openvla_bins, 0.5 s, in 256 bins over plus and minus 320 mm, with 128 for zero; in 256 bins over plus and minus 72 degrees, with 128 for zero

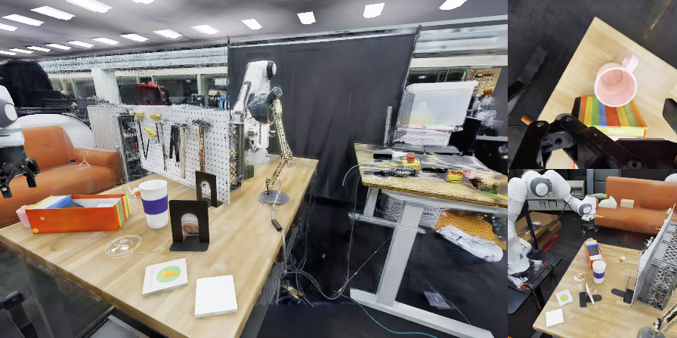R -798 80 712, -2 96 29, -13 -29 95, 88. Camera 444, 3 -95 -31

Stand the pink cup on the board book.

128 128 128 128 128 128 254
